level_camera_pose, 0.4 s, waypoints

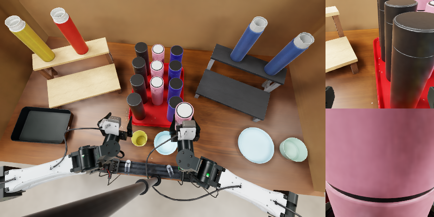R 88 595 183, -2 10 100, 100 -7 2, 64. L -176 678 206, 16 24 96, 98 3 -18, 93. Camera 866, 1 94 34, 100 -2 0
R522649296498510600600493502064 L456669302516524596598503482093

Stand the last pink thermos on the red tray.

R501647299502506600600499498023 L440666310505523597600501495093
